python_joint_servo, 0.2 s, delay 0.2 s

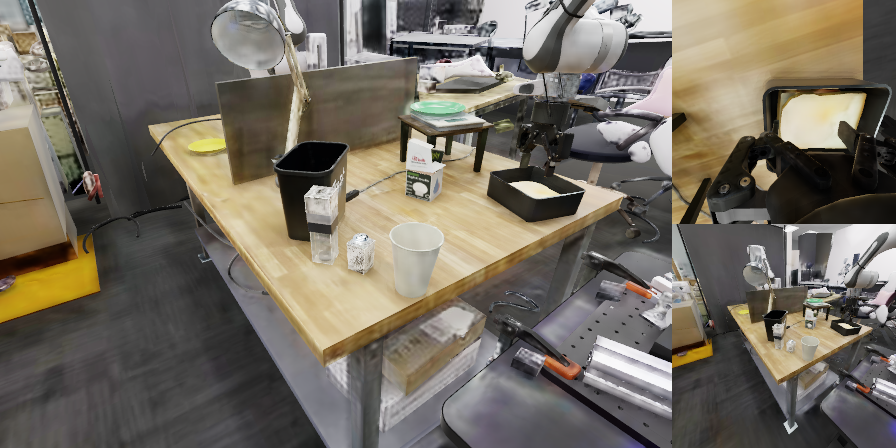R joints -56 32 18 -118 -8 141 -105, 440 -331 80, -6 12 -99, -94 33 10, 79. Camera 9 565 444, 71 -49 -50, -58 -82 -3
arm.servo_j([-0.979, 0.553, 0.314, -2.059, -0.142, 2.462, -1.830])
arm.gripper.move(0.079)

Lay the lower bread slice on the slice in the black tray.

arm.servo_j([-1.009, 0.415, 0.349, -2.077, -0.081, 2.343, -1.866])
arm.gripper.move(0.078)
